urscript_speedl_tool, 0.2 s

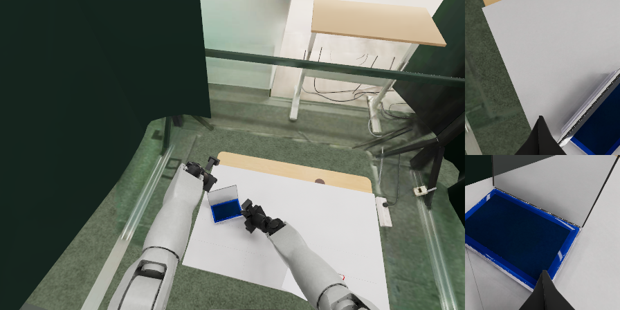R 29 991 376, -61 57 55, 68 0 74, 0. L -117 903 480, 21 93 30, 83 -1 -56, 0. Base. Camera 1021, -1 82 57, 100 2 0

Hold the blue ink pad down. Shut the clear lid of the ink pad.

speedl(in_tool([0.005, 0.010, 0.022, 0.00, 0.07, -0.02]), a=5) # right
rq_move(255) # right
speedl(in_tool([0.017, -0.028, 0.103, 0.06, 0.02, 0.03]), a=5) # left
rq_move(255) # left
set_base([0.000, 0.000, 0.00])
